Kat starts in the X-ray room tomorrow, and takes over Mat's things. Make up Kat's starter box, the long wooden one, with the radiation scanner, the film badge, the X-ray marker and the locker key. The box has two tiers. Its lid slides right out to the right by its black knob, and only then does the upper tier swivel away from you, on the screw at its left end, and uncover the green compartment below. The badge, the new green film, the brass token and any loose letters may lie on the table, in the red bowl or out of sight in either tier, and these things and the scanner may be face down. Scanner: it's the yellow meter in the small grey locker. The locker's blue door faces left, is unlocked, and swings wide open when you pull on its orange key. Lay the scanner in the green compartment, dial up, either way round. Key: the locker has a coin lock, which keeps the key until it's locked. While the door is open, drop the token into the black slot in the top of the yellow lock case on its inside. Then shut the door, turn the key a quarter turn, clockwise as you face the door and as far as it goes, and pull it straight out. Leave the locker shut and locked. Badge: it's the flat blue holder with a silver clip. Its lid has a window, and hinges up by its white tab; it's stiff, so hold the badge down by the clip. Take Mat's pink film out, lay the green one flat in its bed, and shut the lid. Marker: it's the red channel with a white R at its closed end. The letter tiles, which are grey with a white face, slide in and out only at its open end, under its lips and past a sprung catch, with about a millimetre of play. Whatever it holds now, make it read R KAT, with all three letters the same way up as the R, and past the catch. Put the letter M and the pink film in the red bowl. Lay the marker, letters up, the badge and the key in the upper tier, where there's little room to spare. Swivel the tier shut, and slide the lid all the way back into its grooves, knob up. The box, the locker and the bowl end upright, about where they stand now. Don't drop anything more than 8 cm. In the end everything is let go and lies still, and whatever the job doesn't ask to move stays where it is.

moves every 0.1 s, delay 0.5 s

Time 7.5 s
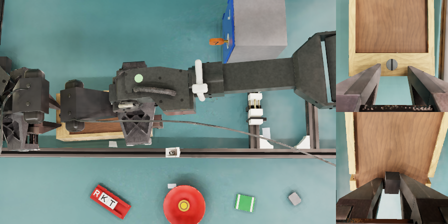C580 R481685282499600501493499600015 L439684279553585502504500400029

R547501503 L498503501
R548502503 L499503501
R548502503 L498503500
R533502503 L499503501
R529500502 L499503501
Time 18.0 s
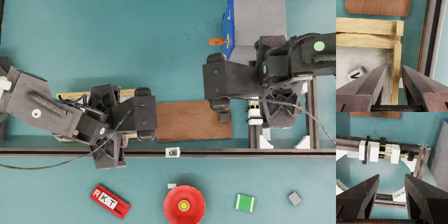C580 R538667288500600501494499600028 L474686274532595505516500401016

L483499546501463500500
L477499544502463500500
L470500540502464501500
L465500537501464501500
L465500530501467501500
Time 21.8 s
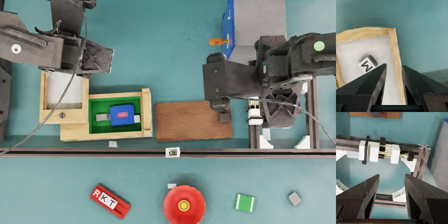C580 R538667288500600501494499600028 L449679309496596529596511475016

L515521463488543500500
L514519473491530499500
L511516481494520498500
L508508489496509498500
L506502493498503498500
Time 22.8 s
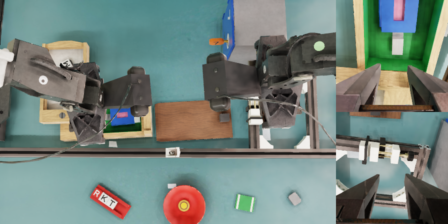C580 R538667288500600501494499600028 L456688282497600501510501401029

L504498497
L502498499
L502498499
L502498500
L502498500
L502499500
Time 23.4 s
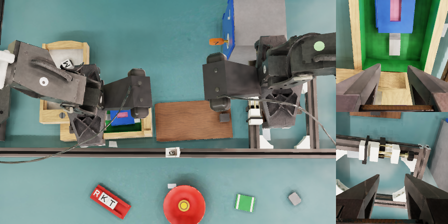C580 R538667288500600501494499600028 L456688281497600500510500400029

L502499500
hold
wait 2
L503507500
L505512499
L505514499
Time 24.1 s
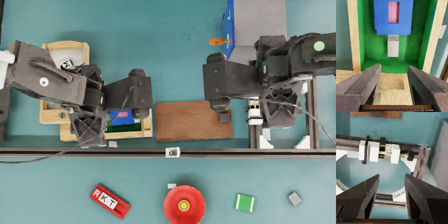C580 R538667288500600501494499600028 L457688281498600500510500400029

L502515500
L500514500
L498513500
L497513500
L496512501
L494512500
L493513500
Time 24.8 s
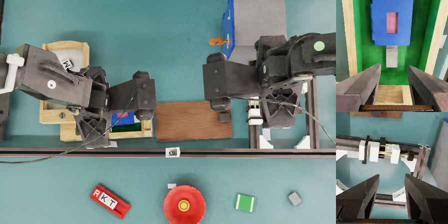C580 R538667288500600501494499600028 L459692281499600500510500400029

L493512500
L492510500
L491507501
L490507501
L491506501
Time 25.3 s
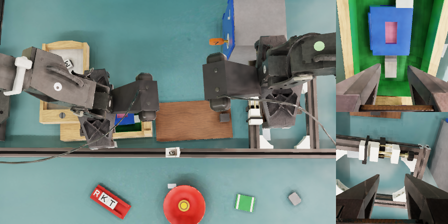C580 R538667288500600501494499600028 L461695280501600500510500400029

L491507501
L493505500
L497502500
L498501500
hold
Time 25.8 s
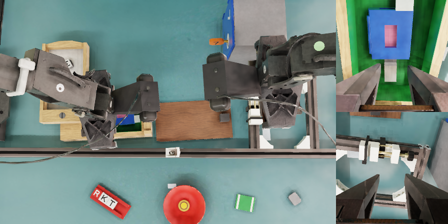C580 R538667288500600501494499600028 L460696280500600500510500400029

hold
hold
hold
L500499500500501499470
L500499500500501499470
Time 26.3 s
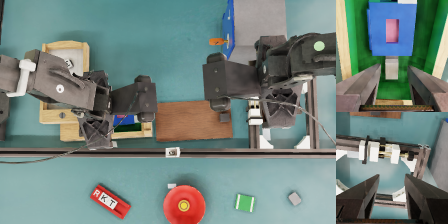C580 R538667288500600501494499600028 L459697281498600500510500400029

L500499500500500500483
L501499500500501500487
L501499500500500500487
L501499500500500500487
hold
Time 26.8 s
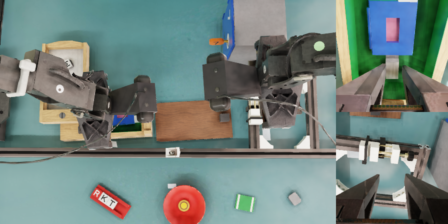C580 R538667288500600501494499600028 L458697281498600500509500400013

hold
hold
hold
hold
L502499500
L502499500
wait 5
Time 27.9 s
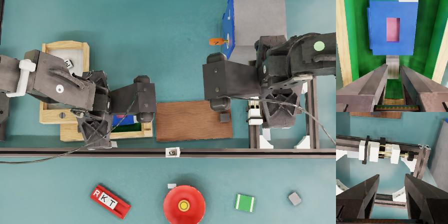C580 R538667288500600501494499600028 L458697281498600500509500400013

hold
L500488500
L500475500
L505462505500505499490
L509456510500510499490
L520459526500524499490
L531463541500535499490
L539475552500543499490
L541486556500547500490
L541498555500550501490
L541505554500551501490
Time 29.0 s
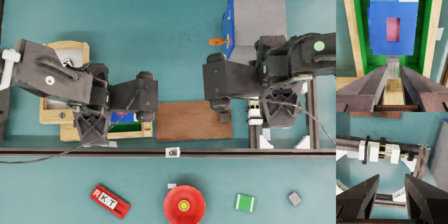C580 R538667288500600501494499600028 L461684283498600500492500400013

L540515554500550500490
L540521553500549500490
L533530546500541500490
L528535539500534500490
L518530524500522500490
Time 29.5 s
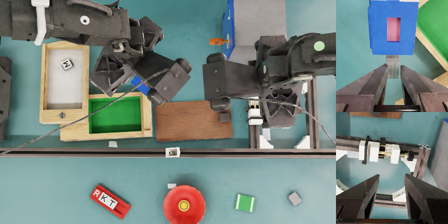C580 R538667288500600501494499600028 L479678306498600500423499436013

L511522514500513499490
L506510507500506499490
L503503504
L500499503
L500498503
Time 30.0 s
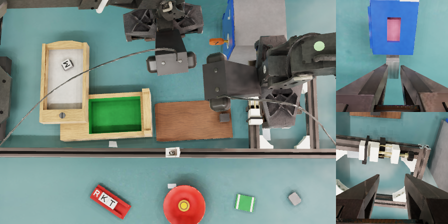C580 R538667288500600501494499600028 L492691324498600500400498494013

L500498502
L500498503
L500499502
hold
hold
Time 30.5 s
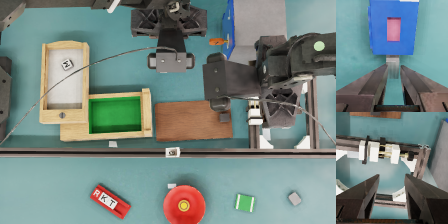C580 R538667288500600501494499600028 L494694325498600500400498500013

hold
hold
hold
hold
L498505499500499500490
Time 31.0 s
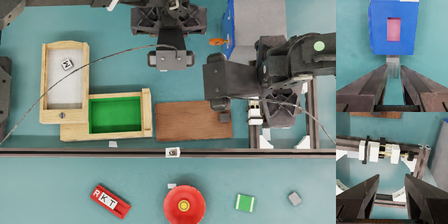C580 R538667288500600501494499600028 L494693326498600500400498499013

L497508498
L495511499500498500490
L494513497
L494514497
L494515498
L495512497
L495512498
L496512498
L496510498
